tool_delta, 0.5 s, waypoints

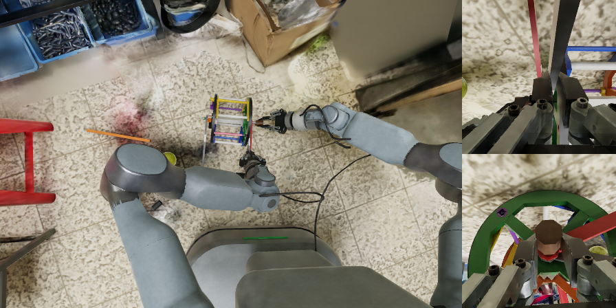R 202 1006 170, -70 71 5, -7 -1 -100, 22. L 154 970 55, 2 89 45, -100 -2 8, 7. Camera 1105, 9 100 5, 100 -9 0

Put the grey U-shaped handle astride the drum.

R489500510500500500478 L500500500500500500493
